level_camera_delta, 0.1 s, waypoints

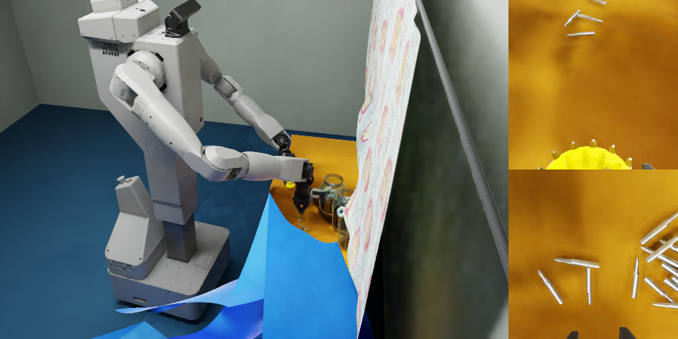R 202 1234 1493, 1 100 0, -24 0 -97, 18. L 168 1228 1688, 14 51 -85, -99 0 -16, 45. Base. Camera 1303, 0 56 83, 100 0 0

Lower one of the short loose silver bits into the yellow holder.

R500507504500500500501 L500500500499500500490 B500500500
